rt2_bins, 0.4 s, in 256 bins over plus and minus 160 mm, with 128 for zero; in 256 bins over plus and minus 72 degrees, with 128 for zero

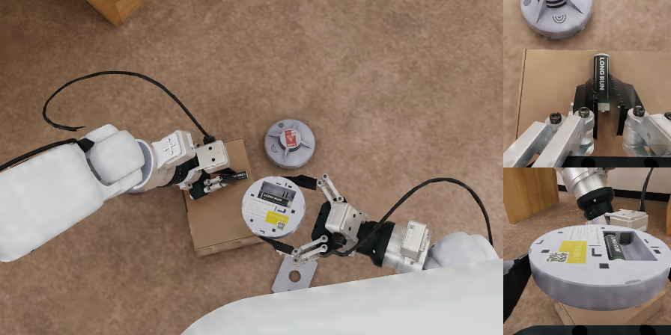R 334 -27 226, 50 85 -17, 86 -51 0, 97. L 436 18 73, 4 -58 -82, -100 -7 0, 13. Camera 102 37 1192, 30 -5 -95, -16 -99 0

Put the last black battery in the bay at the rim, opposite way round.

0 128 128 128 128 128 128 109 129 128 168 128 128 128 255
